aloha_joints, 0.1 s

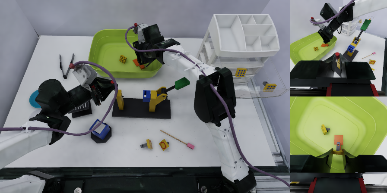R joints 29 143 125 -26 -2 0, 557 -4 76, 62 37 -69, 49 -87 -3, 34. L joints -17 78 27 49 36 0, 332 102 196, 60 -80 -2, -80 -60 0, 12. Camera -3 6 704, 49 -3 -87, -1 -100 3
[-0.298, 1.353, 0.478, 0.861, 0.636, 0.004, 0.14, 0.500, 2.492, 2.178, -0.449, -0.037, 0.006, 0.37]

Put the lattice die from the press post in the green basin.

[-0.298, 1.353, 0.478, 0.861, 0.636, 0.004, 0.00, 0.489, 2.557, 2.189, -0.429, -0.001, 0.002, 0.00]
